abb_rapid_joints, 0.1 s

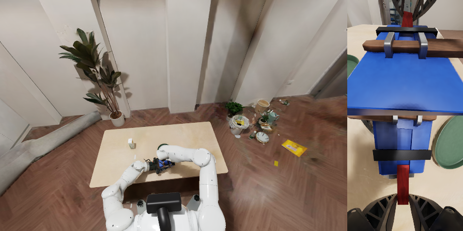R joints 9 -79 -35 -80 25 54 52, 492 -78 112, 27 -29 -92, 95 25 20, 15. L joints 46 -59 -16 -53 -45 -17 -47, 478 9 20, 19 -91 -36, -98 -20 0, 65. Camera -78 -30 1257, 68 -5 -73, -7 -100 0
T_ROB_R: MoveAbsJ [8.7,-79.4,-34.8,-79.9,24.5,54.1,52.4], vmax, fine, tool0;
T_ROB_R: g_MoveTo 15.0;
T_ROB_L: MoveAbsJ [46.2,-59.5,-15.7,-53.0,-44.7,-17.4,-46.5], vmax, fine, tool0;
T_ROB_L: g_MoveTo 64.9;

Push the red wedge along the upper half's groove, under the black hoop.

T_ROB_R: MoveAbsJ [7.9,-82.1,-36.0,-69.0,27.1,44.2,61.3], vmax, fine, tool0;
T_ROB_R: g_MoveTo 0.0;
T_ROB_L: MoveAbsJ [46.2,-59.5,-15.7,-52.9,-44.8,-17.5,-46.3], vmax, fine, tool0;
T_ROB_L: g_MoveTo 23.3;
